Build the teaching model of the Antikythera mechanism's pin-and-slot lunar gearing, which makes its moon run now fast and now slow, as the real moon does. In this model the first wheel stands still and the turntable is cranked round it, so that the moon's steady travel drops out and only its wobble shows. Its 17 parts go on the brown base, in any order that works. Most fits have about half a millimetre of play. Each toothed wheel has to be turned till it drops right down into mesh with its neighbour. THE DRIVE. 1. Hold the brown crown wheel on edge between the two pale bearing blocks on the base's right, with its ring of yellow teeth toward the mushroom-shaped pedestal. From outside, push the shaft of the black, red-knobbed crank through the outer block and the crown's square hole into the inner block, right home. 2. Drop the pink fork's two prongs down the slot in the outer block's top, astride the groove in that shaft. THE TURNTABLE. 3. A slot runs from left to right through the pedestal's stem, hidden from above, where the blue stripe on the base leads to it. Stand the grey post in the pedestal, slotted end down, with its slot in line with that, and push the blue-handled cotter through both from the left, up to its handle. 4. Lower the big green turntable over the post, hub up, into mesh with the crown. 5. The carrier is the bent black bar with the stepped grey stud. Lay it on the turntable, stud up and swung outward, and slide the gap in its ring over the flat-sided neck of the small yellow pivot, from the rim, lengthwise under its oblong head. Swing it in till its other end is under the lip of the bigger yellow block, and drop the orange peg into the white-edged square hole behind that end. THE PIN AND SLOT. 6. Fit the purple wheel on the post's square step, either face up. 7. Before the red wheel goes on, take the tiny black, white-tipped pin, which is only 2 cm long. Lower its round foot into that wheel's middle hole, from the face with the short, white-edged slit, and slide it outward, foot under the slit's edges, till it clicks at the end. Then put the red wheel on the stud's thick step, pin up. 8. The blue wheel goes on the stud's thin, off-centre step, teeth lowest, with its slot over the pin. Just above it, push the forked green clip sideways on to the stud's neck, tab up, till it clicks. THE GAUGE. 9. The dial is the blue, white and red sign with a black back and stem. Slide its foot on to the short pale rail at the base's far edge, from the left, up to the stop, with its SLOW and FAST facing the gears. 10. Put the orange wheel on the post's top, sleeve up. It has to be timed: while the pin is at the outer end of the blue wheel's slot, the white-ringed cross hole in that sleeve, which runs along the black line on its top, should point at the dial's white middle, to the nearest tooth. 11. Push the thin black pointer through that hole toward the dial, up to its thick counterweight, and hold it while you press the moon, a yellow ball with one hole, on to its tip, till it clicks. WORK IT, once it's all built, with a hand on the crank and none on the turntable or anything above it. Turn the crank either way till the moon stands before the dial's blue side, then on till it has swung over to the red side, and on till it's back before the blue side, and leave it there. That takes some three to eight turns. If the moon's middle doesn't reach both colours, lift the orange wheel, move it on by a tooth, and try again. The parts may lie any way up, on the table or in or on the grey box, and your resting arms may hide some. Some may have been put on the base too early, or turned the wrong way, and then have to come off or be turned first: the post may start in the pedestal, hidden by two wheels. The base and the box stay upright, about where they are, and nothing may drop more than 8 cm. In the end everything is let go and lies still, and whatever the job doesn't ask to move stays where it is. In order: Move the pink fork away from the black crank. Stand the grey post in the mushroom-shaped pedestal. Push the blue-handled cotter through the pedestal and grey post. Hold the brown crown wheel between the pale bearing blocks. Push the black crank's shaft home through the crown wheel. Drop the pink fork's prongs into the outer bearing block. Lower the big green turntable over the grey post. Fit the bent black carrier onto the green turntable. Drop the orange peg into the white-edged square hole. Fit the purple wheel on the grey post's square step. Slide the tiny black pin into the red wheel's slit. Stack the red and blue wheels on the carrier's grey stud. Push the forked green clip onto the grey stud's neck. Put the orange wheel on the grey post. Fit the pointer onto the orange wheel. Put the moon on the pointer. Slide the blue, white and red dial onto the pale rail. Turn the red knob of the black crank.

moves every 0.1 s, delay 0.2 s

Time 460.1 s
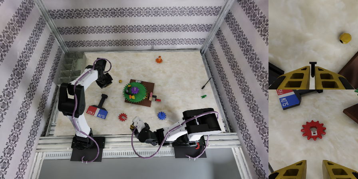C560 R494729316434547559567500574019 L452723380521595523580470552004

L507506443481491494500
L510506442481492494500
L511507441481492494500
L514507433479492493500
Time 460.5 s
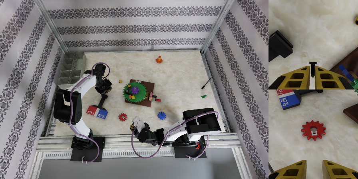C560 R494729316434547559567500574019 L454723370524595517573470561004

L511506442482494494500
L512505443481494494500
L514506441480494494500
L517507434478495494500
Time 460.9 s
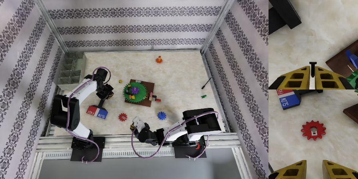C560 R494729316434547559567500574019 L459723359529595512567471568004

L512506443480496495500
L513506444479496495500
L516508444478496496500
L522509437476497495500
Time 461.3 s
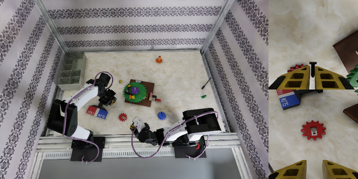C560 R494729316434547559567500574019 L466723347536593503563473573004

L515507447478497496500
L518507453478498497500
L523508456478500498500
L531511451476502498500
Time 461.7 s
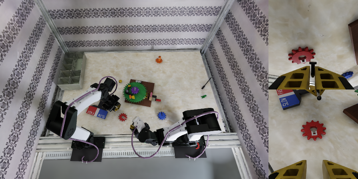C560 R494729316434547559567500574019 L472725338540591494561478576004

L521511460479501499500
L519512466480500501500
L518510471482501501500
L520511470483502501500
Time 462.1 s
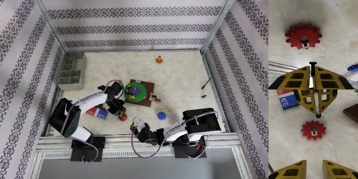C560 R494729316434547559567500574019 L481726329542589481564486576004

L516506476485502500500
L512506481488501500500
L508508484490501501500
L506511484490501501500
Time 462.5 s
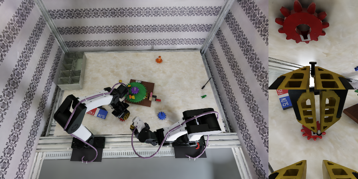C560 R494729316434547559567500574019 L487729325541587473566491574004

L504509484490501502500
L500510485490500502500
L497511485490500502500
L496512485490500503500
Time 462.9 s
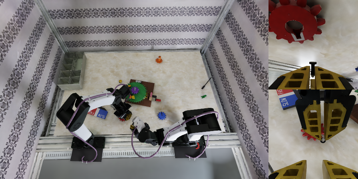C560 R494729316434547559567500574019 L489731324542587472567492574004

L494514483490500503500
L492515482490500504500
L492513481490500504500
L490512480489500504500
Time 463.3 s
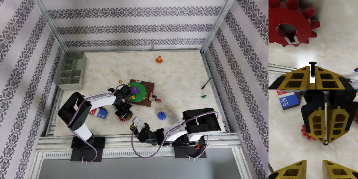C560 R494729316434547559567500574019 L491733325543586473567490574004

L490511479489500505500
L489510479489501505500
L489510479489501505500
L489510479489501505500
